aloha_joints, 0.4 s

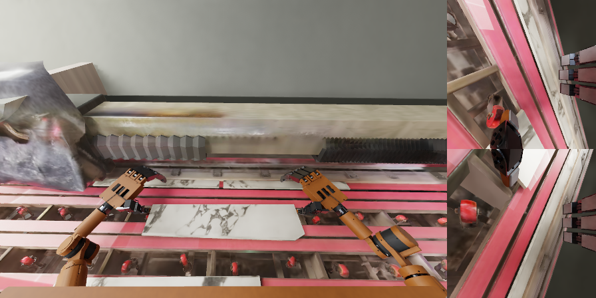R joints 95 -53 -95 -79 -27 -33 57, 511 -381 27, 3 8 -100, -92 40 1, 114, tips -122 -33 147, -225 -161 110, -203 -194 106, -175 -220 93. L joints -78 -88 -124 85 -115 -67 -67, 515 372 28, 2 -8 -100, 96 30 0, 115, tips -124 41 143, -208 171 110, -182 201 110, -153 225 98. Torso joints 622. Base. Camera 84 1 716, 77 -1 -63, 0 -100 1
[-1.366, -1.529, -2.160, 1.483, -2.006, -1.169, -1.161, 0.95, -0.124, 0.041, 0.143, -0.208, 0.171, 0.110, -0.182, 0.201, 0.110, -0.153, 0.225, 0.098, 1.658, -0.933, -1.658, -1.386, -0.468, -0.580, 1.001, 1.00, -0.122, -0.033, 0.147, -0.225, -0.161, 0.110, -0.203, -0.194, 0.106, -0.175, -0.220, 0.093, 0.622, 0.000, 0.000, 0.000]

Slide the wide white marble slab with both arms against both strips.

[-1.392, -1.524, -2.148, 1.460, -1.999, -1.165, -1.174, 0.94, -0.124, 0.041, 0.143, -0.208, 0.171, 0.110, -0.182, 0.201, 0.110, -0.153, 0.225, 0.098, 1.693, -0.932, -1.678, -1.365, -0.468, -0.580, 1.034, 1.00, -0.122, -0.033, 0.147, -0.225, -0.161, 0.110, -0.203, -0.194, 0.106, -0.175, -0.220, 0.094, 0.622, 0.000, 0.000, 0.000]
